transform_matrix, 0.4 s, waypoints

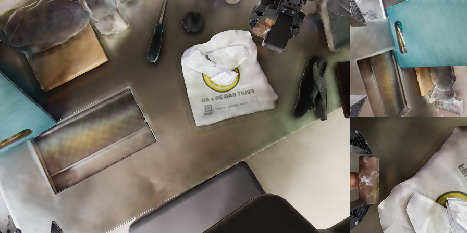R 432 -388 45, 0 -1 -100, 76 65 -1, 78. L 262 327 169, 77 -23 -60, -29 -96 0, 108. Camera 202 11 944, 15 -8 -99, -46 -89 0
right matrix: -0.650 0.760 -0.005 0.432 0.760 0.650 -0.006 -0.388 -0.002 -0.007 -1.000 0.045; gripper: 0.078
left matrix: 0.574 -0.287 0.767 0.262 -0.171 -0.958 -0.230 0.327 0.801 0.001 -0.598 0.169; gripper: 0.108

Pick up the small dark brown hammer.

right matrix: -0.650 0.760 0.021 0.431 0.759 0.650 -0.026 -0.390 -0.033 -0.001 -0.999 0.072; gripper: 0.037
